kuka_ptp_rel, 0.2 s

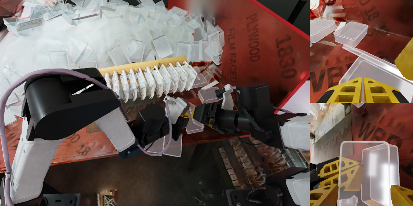R joints 18 66 16 8 -24 37, 251 -157 63, 52 60 -60, 7 -74 -67, 56. L joints -59 126 45 66 -4 -5, 275 -116 39, 56 -79 -25, -80 -59 6, 0. Camera -90 6 554, 64 -2 -77, -3 -100 1

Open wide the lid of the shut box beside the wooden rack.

R: PTP_REL {A1 -0.11, A2 -0.07, A3 0.03, A4 -0.15, A5 -0.08, A6 -0.11}
R: GRIP(53.5)
L: PTP_REL {A1 0.00, A2 0.13, A3 -0.01, A4 0.15, A5 -0.02, A6 0.05}
